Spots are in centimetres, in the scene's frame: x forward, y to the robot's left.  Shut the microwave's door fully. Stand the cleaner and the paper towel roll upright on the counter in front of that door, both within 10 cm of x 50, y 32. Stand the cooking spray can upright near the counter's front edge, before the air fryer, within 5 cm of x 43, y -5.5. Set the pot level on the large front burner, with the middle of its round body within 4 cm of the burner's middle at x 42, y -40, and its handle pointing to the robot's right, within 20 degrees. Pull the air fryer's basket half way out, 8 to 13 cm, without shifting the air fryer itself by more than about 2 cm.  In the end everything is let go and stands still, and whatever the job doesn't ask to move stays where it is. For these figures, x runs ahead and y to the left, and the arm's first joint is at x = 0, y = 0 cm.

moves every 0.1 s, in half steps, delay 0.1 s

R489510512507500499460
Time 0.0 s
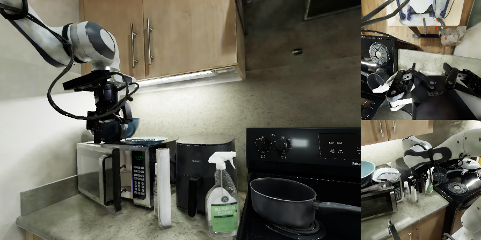C500 R447517383511598481407517533088e425430279

R477520521514500499460
R452542544528500495460
R431558557540502495460
R407574571552502493460
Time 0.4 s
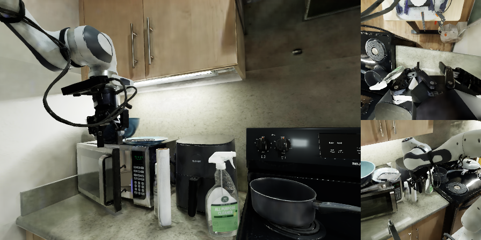C500 R444521388512599489407515533061e424430279

R395582576561502493460
R397580573561502493460
R406576564560502492464
R425564556553502491473
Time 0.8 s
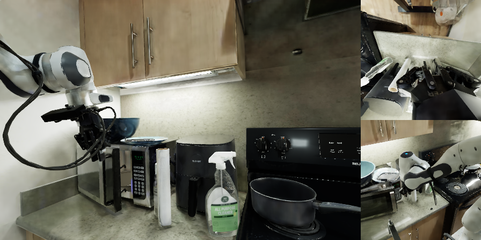C500 R428534402515597518407508535023e422431278

R436558556546502492483
R451550550538502494492
R461544549531504497500
R472534542523504499500
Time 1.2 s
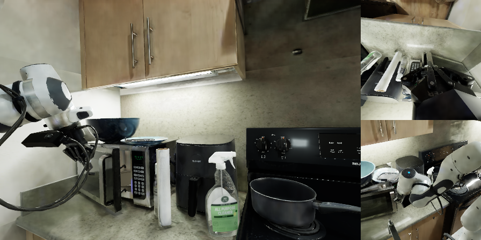C500 R417542410519589541407503536000e419431282

R479526534519502499500
R489514524512502500500
R495502518509502500500
R498494515
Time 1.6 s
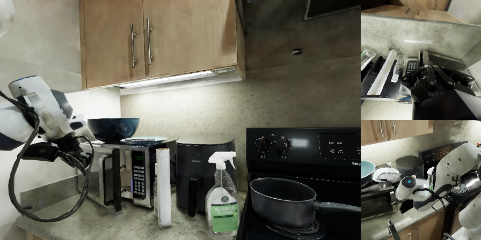C500 R414547413520586548407501537000e418431288

R501492514
R502492513
R503492511
R501494510
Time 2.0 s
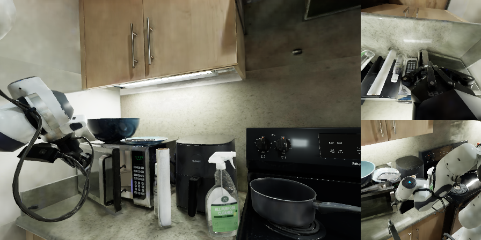C500 R414547414520585549407500538000e418431288

R501496507
hold
hold
hold
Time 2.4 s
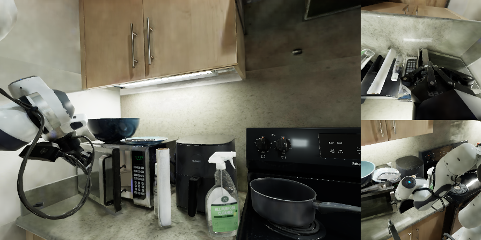C500 R414546415520584550407500538000e418432288

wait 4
R508500514
R515502529
R525502544
R531506554
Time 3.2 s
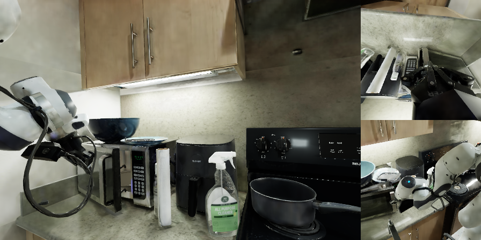C500 R415546417521584550407500538000e419432290

R534508558
R534508561
R534508561
R535508559
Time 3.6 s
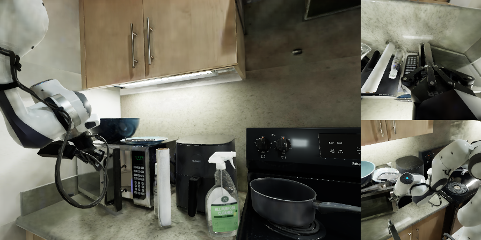C500 R421546425520584551407499537000e425432298

R535508556
R537508553
R535506547
R535506543
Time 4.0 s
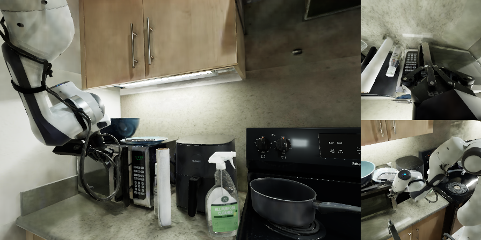C500 R426546433519584551407499537000e432434305

R531506538
R528506532
R523506524495500497500
R520506521495498497500
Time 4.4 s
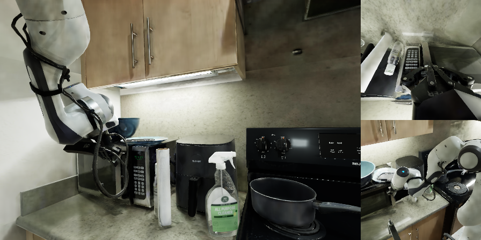C500 R430546439519584551408497539000e437435309

R514506515494498494500
R514506512494496494500
R510506510494496494500
R510506510494496494500
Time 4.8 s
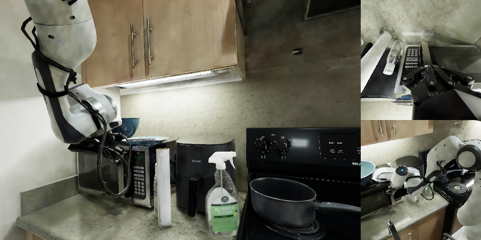C500 R432546441519584551408497539000e440436311

R510506510494496494500
R510506510496496495500
R510506510497496494500
R510504510497496494500
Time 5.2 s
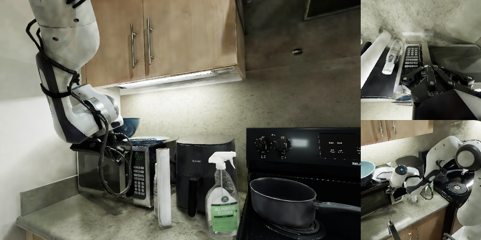C500 R432546442519584550408497539000e441437312

R510502510497496494500
R510500510496498495500
R510500510496498495500
R510500510497498494500
R510500510497498494500
R510500510497498494500
R510498510496498495500
R510498510496498495500
R507488495493496496540
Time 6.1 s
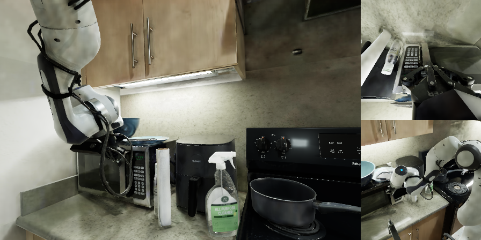C500 R432547443519584550408497539000e441437313

R502478480490494497540
R501458454483490497540
R504458449484490496540
R506448425481488494540
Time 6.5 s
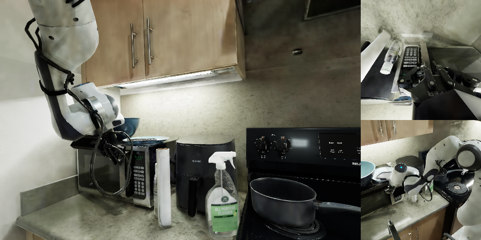C500 R431544442515587548407496536026e440436311

R505462422482490492540
R519454405476488493540
R536444396472484493531
R568434396468480496522
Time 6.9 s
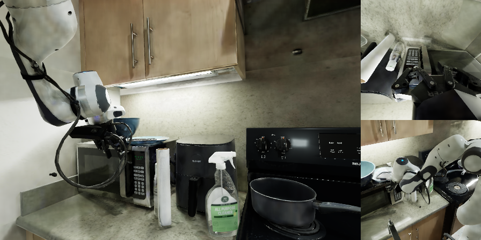C500 R432538436511590541405497532062e431433303

R592424403467478497512
R617422415467474502500
R627424430464472507500
R624434451465472513500
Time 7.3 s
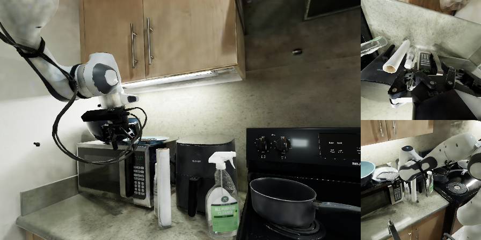C500 R449528423511596527403505524079e424431294

R614446468466472515500
R597464491470474517500
R587476505472476516500
R573490518474478513500
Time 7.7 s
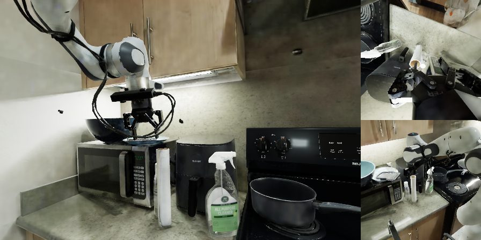C500 R469519417507599513401505515079e430432296

R561496523477480512500
R542498524482482511500
R528498520485484510500
R511498513491486508500
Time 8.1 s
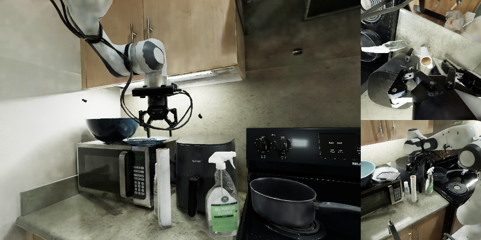C500 R480518420503600504400503509079e440434304

R499496506493488508500
R491496500494490506500
R487494495495490504500
R488494493495492504500
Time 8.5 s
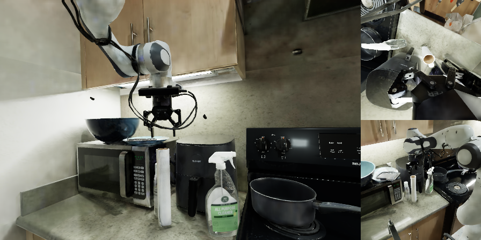C500 R482519422501600502400501508079e444435307

R486496492495492504500
R487498495496492502500
R489498499498494503500
R491500500
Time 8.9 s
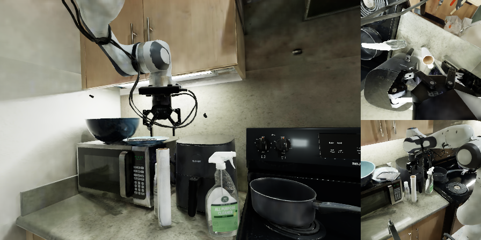C500 R482518421501600500400501505079e444435307

R495500502
hold
hold
R496502502
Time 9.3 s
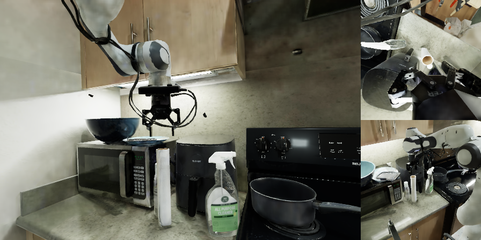C500 R481518421501600500400501503079e444435308

hold
hold
hold
hold
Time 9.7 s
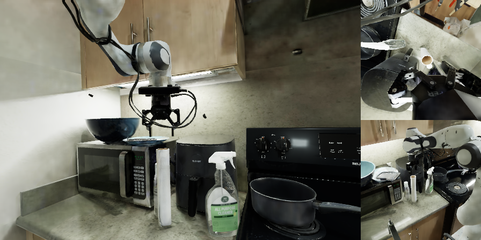C500 R481518421500600500400500504079e444436308

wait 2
R500520500
R502540501
R502572501
R503598502
R504604500
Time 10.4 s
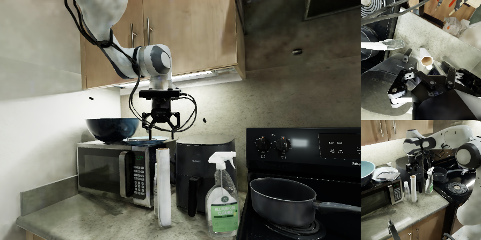C500 R480523421498600500400498503079e446436309

R505598498
R508574498501502494500
R508556498500500491500
R510532499501500489500
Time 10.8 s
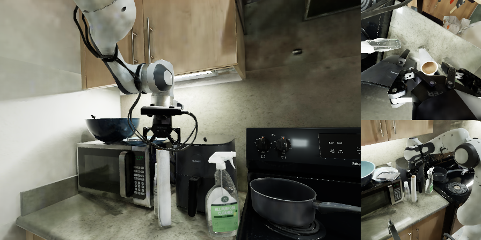C500 R480536422495600499400495503079e448438312

R508518498501502489500
R509508496501502489500
R509506496501502489500
R509504496501502489500
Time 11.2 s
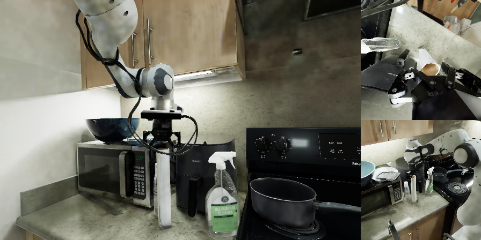C500 R480539422495600499400495503079e449438312

R509504496501502489500
R507504495500504491500
R504502493501504494500
R502498492
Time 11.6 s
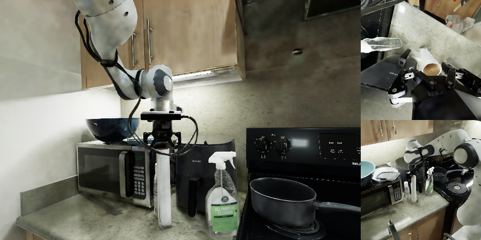C500 R481540422499600500400499503079e449438312

R501496494
R501494494
R500496496
hold
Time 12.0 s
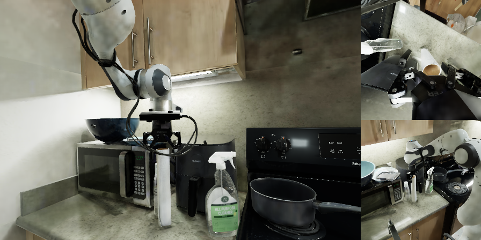C500 R481539422500600500400500504079e448438312

hold
hold
hold
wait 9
R501502503499500502460
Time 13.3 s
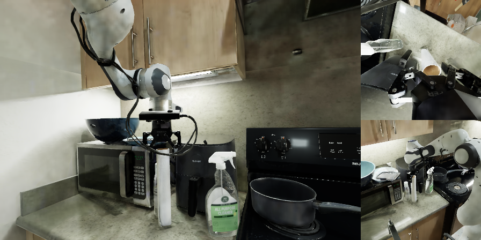C500 R481539421501600500400501504079e448438311

R501502503499500502460
R501502503499500502460
R500500504499500502460
R500498504500500500460
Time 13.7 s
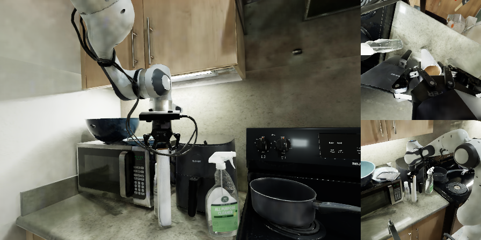C500 R481540421500600500400500504053e448438311

R500498504500500500460
R498498503500500500460
R498498503500500500460
hold
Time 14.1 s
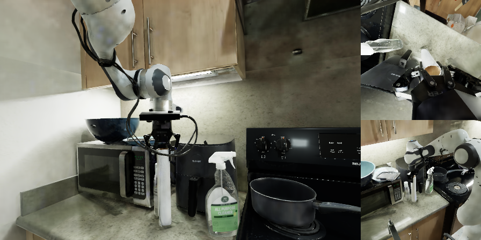C500 R481540421500600500400500504049e448438311

hold
hold
hold
R498460499
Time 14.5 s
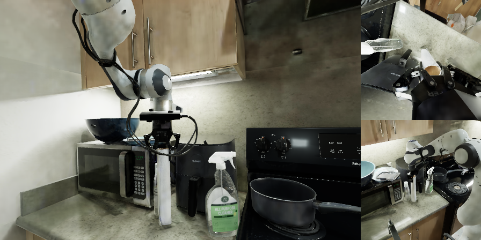C500 R481539422500600500400500504049e448438312

R499420497
R500424496
R498440492
R493468487
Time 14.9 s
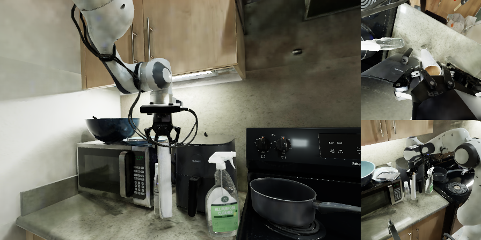C500 R482532423501600501400501504049e448437311

R492488486
R492496486
R492496486
R493496489
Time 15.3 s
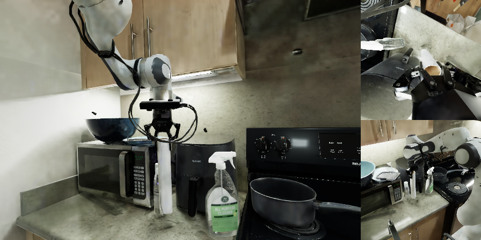C500 R482530423501600500400501505049e447437310

R496494491
R498496492
R499498493
R501500494
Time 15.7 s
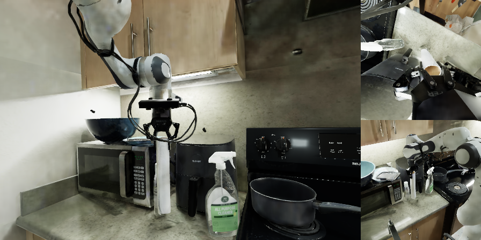C500 R481529422500600500400500505049e446437310

R503502495
R504502498
R504502498
hold
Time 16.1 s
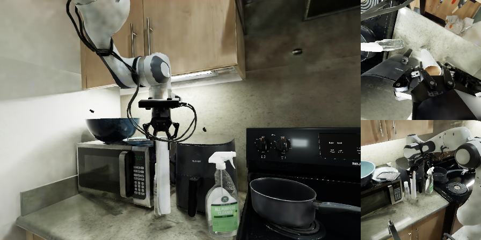C500 R481529421500600500400500504049e446436310

hold
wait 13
R483500493500498500490
R468498484
R431496472500496500490
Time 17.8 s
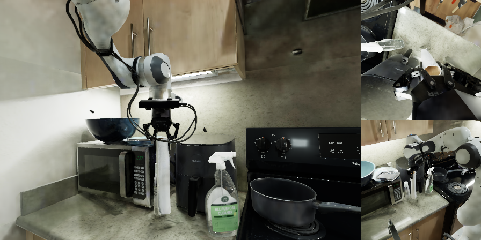C500 R480530421500600500400500504049e445436309

R400494462500494500490
R361492465501490498490
R336490469500490496490
R323492487500490496490
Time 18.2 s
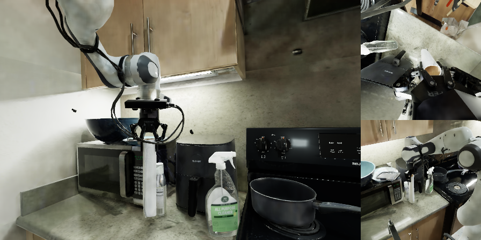C500 R466529418498600500400498500050e439434305

R319496503500494496490
R324500527500496496490
R329502543500496496490
R338504555499496497490
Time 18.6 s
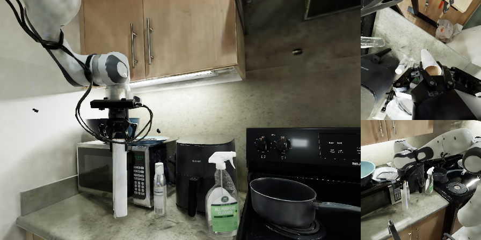C500 R438529418499600500400499493050e431433302

R344504568499496497490
R356504575499496497490
R364506577
R379508572498498499490
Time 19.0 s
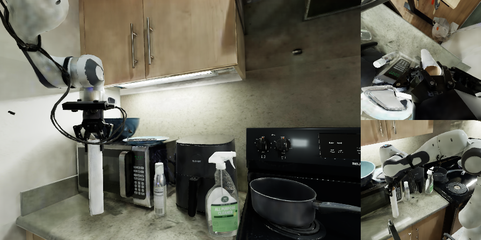C500 R414529424500600502401501489049e431434307

R387508565
R408518556494500499490
R421528550494502499490
R447540541495502497490
